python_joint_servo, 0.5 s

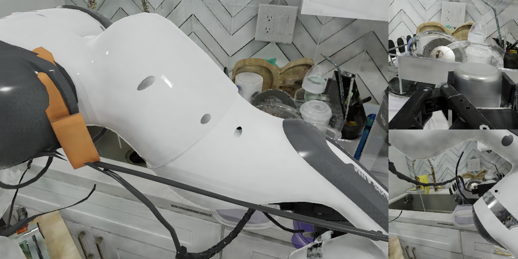R joints -37 26 -12 -112 91 80 37, 581 -239 152, 68 73 2, 73 -68 8, 58. Camera 119 -439 569, 48 64 -60, 80 -60 0
arm.servo_j([-0.654, 0.458, -0.215, -1.952, 1.587, 1.404, 0.648])
arm.gripper.move(0.058)

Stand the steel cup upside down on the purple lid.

arm.servo_j([-0.689, 0.679, -0.209, -1.720, 1.627, 1.376, 0.743])
arm.gripper.move(0.019)
